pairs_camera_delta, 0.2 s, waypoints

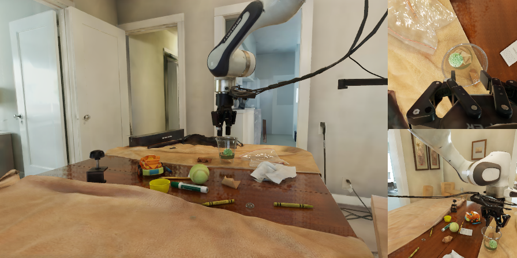R 126 18 900, 0 99 12, -71 8 -70, 53. Camera 250, -2 -99 -11

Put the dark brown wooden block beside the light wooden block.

position x=-34 y=-18 z=+0 rotation rx=-1.0 ry=-6.3 rz=-1.9 grip=-1
